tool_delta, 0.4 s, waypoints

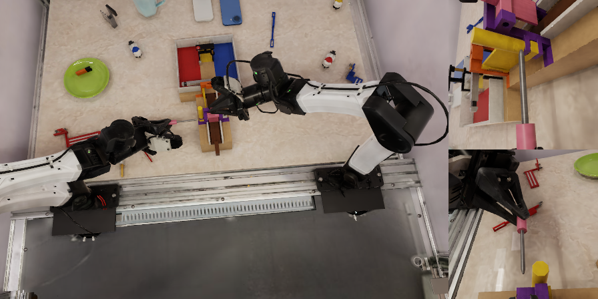R -32 770 341, -92 35 -17, -11 17 98, 10. L -169 811 312, 63 48 62, 6 76 -65, 12. Camera 912, 0 96 28, 100 0 0

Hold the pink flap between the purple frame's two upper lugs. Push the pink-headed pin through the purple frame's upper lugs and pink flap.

R500500500500500500490 L510492503504502501488
